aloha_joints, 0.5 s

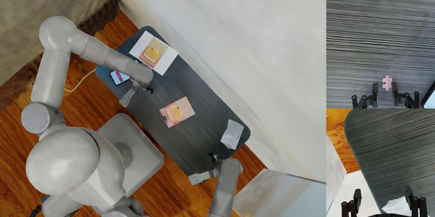R joints 115 69 -130 -100 -11 -46 65, 377 -344 104, 0 0 -100, 23 97 0, 70. L joints -102 31 128 -99 5 -18 -55, 377 146 27, 0 -1 -100, -16 99 -1, 22. Camera 263 -116 1330, 8 9 -99, 75 -66 0
[-1.777, 0.538, 2.226, -1.726, 0.081, -0.306, -0.966, 0.31, 2.012, 1.197, -2.268, -1.746, -0.185, -0.795, 1.135, 0.99]

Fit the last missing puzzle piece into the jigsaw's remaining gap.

[-1.760, 0.555, 2.217, -1.722, 0.117, -0.337, -0.965, 0.33, 2.012, 1.197, -2.268, -1.746, -0.185, -0.795, 1.135, 1.00]
